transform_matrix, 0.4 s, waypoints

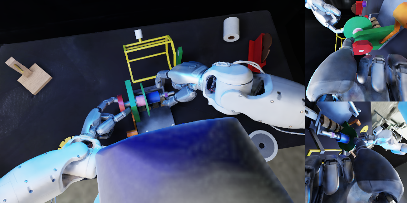R 358 -23 185, -18 47 -86, -98 -17 11, 48, tips -52 -65 203, -49 -125 203, -26 -75 100, -5 -78 94, 13 -85 83. L 345 113 118, 34 -90 -26, 59 42 -69, 67, tips -52 59 199, -54 141 200, -25 76 99, -4 78 94, 15 84 84. Camera 175 37 814, 25 -3 -97, -13 -99 0
right matrix: 0.095 -0.978 -0.185 0.358 -0.864 -0.173 0.473 -0.023 -0.495 0.115 -0.861 0.185; gripper: 0.048; thumb: -0.052 -0.065 0.203; index: -0.049 -0.125 0.203; middle: -0.026 -0.075 0.100; ring: -0.005 -0.078 0.094; little: 0.013 -0.085 0.083
left matrix: -0.730 0.592 0.342 0.345 -0.080 0.423 -0.903 0.113 -0.679 -0.686 -0.262 0.118; gripper: 0.067; thumb: -0.052 0.059 0.199; index: -0.054 0.141 0.200; middle: -0.025 0.076 0.099; ring: -0.004 0.078 0.094; little: 0.015 0.084 0.084

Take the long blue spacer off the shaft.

right matrix: 0.210 -0.975 -0.077 0.371 -0.917 -0.224 0.331 -0.004 -0.340 0.001 -0.940 0.154; gripper: 0.051
left matrix: -0.730 0.590 0.343 0.345 -0.080 0.425 -0.902 0.113 -0.678 -0.686 -0.263 0.118; gripper: 0.058; index: -0.054 0.142 0.200
